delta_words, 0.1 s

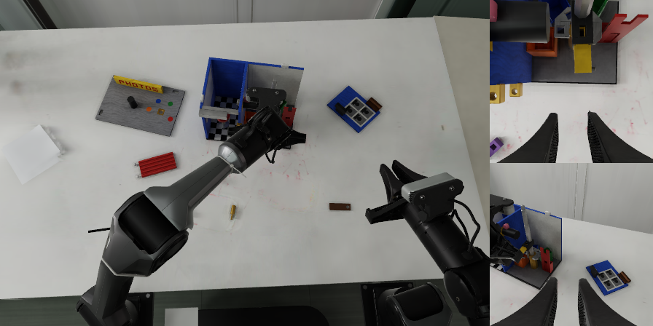R 262 653 228, -29 37 88, 95 -1 31, 16. L 53 824 368, 3 94 34, 99 0 -10, 23. Camera 957, 1 94 35, 100 -1 0

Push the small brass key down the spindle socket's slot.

R right 0 open 1 L left 19 down 16 near 33 tipnear 8 cw 1 tipleft 1 open 4
